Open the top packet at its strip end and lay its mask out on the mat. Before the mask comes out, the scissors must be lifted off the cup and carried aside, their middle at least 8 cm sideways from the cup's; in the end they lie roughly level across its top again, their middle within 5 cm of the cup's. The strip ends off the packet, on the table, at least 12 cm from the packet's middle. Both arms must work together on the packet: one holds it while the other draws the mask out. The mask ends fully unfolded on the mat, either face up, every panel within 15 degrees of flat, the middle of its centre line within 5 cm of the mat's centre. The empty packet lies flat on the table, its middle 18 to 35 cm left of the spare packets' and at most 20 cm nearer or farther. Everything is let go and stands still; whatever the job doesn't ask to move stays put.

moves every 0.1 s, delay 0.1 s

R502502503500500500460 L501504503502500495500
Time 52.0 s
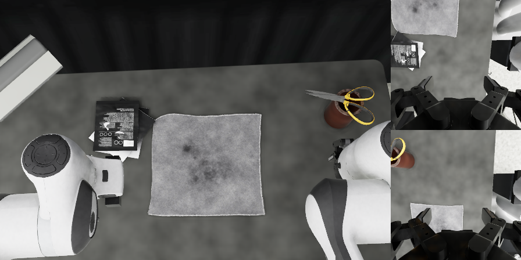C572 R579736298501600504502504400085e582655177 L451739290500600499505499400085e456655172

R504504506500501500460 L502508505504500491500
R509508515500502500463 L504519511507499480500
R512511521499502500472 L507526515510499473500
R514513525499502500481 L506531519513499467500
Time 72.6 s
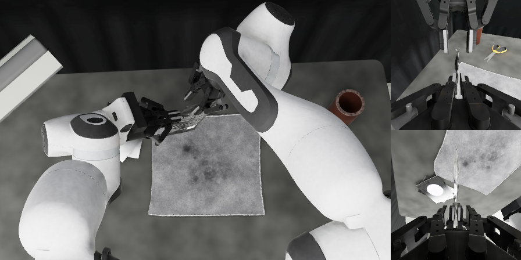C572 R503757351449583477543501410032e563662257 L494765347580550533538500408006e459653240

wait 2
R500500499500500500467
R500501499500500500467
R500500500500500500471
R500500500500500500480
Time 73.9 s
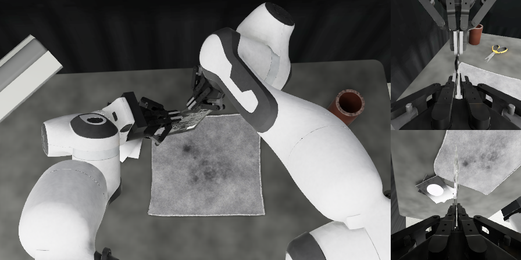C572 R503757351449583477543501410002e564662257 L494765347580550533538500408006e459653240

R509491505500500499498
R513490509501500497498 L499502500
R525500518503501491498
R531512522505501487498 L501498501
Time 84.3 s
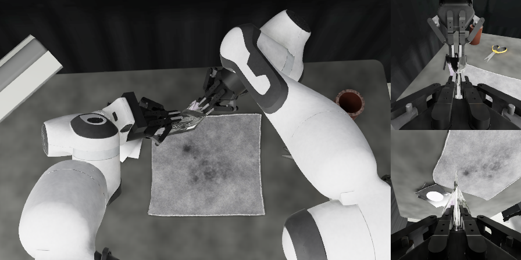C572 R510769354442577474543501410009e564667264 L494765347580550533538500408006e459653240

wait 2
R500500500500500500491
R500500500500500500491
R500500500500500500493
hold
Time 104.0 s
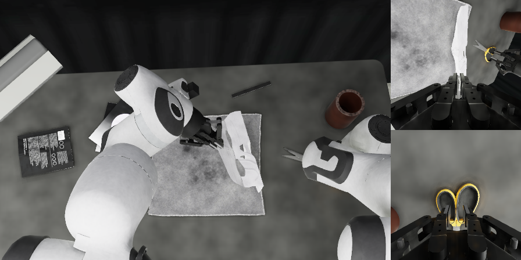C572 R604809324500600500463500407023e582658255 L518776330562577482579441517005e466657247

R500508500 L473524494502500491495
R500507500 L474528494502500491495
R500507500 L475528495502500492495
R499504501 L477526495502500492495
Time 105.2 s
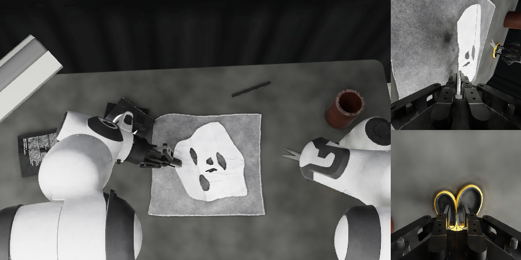C572 R604813324500600500463500407023e582660258 L493801325579560486561422513005e457668262

hold
hold
hold
hold
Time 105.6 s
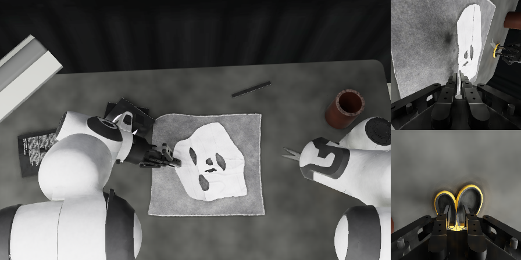C572 R604813324500600500463500407023e582660258 L493801325579559486561422513005e457668263

hold
hold
hold
hold
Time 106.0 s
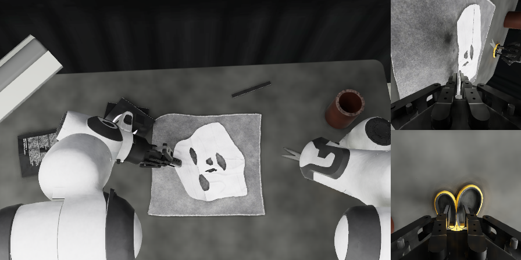C572 R604813324500600500463500407023e582660258 L493801325579559486561422513005e457668263

hold
hold
hold
R500500500500501500477 L500499500500500499535
R500500500500501500477 L500499500500500499535
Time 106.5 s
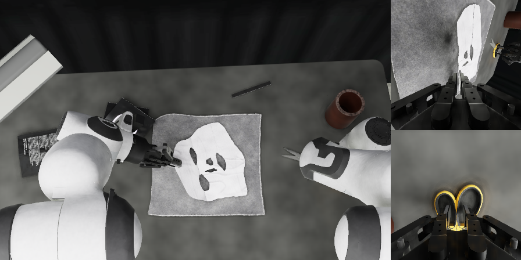C572 R604813324500600500463500407020e582660258 L493801325580559486561422513007e457668263

R500499500500500500480 L500500500500500499533
R499498499499500500488 L500501500500500500524
R500488499499500500488 L497500499500500500516
R500478500500500500488 L493500499500500500507
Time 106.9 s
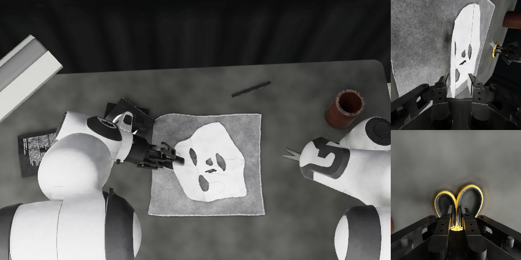C572 R604810324500600500463500407011e582658254 L493801325580559486560421514040e457668263

R500460500 L486499497
R500451497 L481499494
R500443498 L475494493
R502440501 L472489492
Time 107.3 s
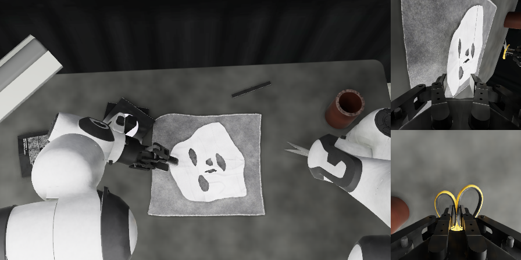C572 R604793325499600501463501407011e583653244 L486801323580559486560421514040e455667262

R508451514 L468480491
R513462527 L467476490
R519481543 L466474490
R522491551 L466474490
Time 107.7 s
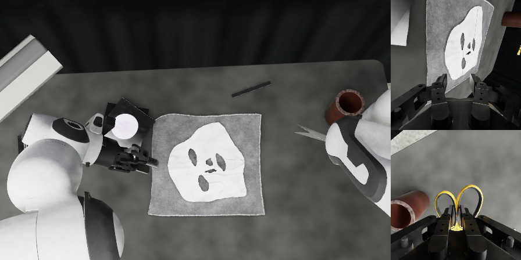C572 R609776335500600501463501407011e585651238 L472792321580559486560421513040e451663257

R522501553 L469476491
R521506550 L471477491
R517509542 L480483493
R515510536 L486489495
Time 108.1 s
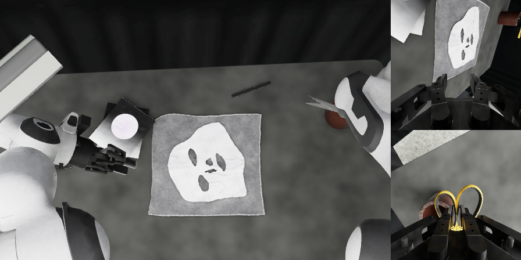C572 R617778355500600501463501407011e584658254 L460783318580559486560421513040e447660252

R509510521 L495496497
R504509511
R500508502
R500508502
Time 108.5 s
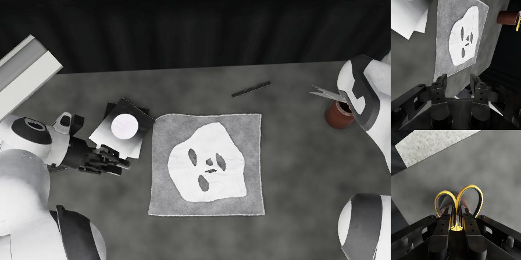C572 R620782361500600500463500407011e584663262 L459782317580559486560421513040e447660251

R500507501
R500505501
hold
hold
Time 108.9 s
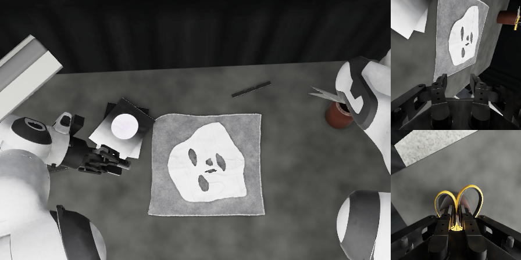C572 R620784361500600500463500407011e584664263 L459782317580558486560421514040e447659251

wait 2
R500500500500500500514
R500500500500500500512
R500499500500500500512
hold
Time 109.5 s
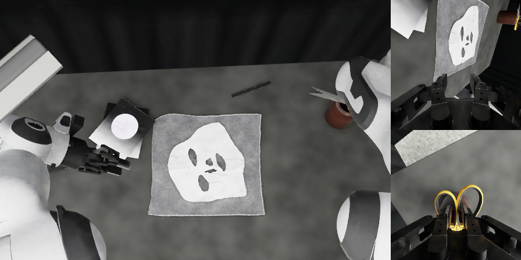C572 R620784361500600500463500407024e584664263 L459782317580558486560421514040e447659251

R500492500
R500486500
R500473499
R501466498
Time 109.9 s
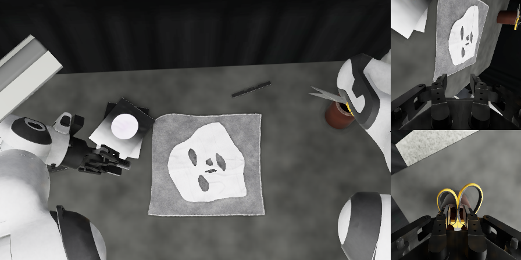C572 R620779362499600501463500407024e584662261 L459782317580558486560421514040e447659251

R501462497
R500463498
R500474498
R501483498
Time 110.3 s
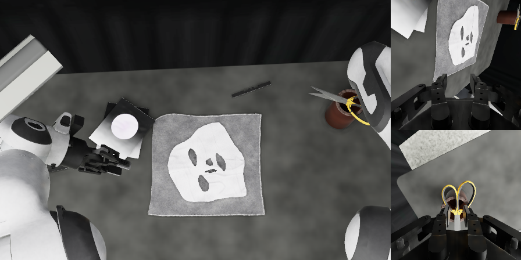C572 R620764362499600501463500407024e585659256 L459782317580558486560421514040e447659251

R501495498
R501499499
hold
hold
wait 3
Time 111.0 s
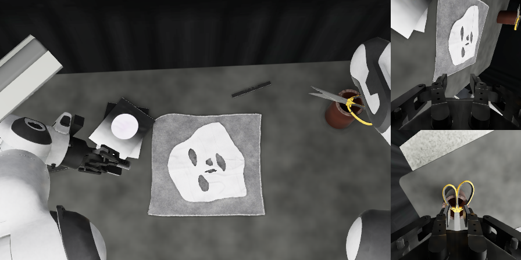C572 R620763361499600500463500407024e585658255 L459782317580558486560421514040e447659251

hold
hold
hold
hold
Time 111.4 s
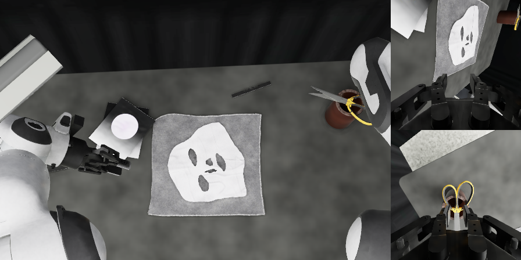C572 R620763361500600500463500407024e585658255 L459782317580558486560421514040e447659251

hold
hold
hold
hold
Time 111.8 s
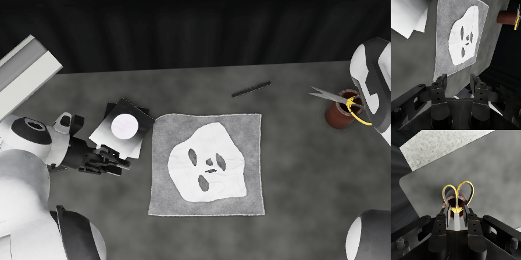C572 R620763361500600500463500407024e585658255 L459782317580558486560421514040e447659251

done
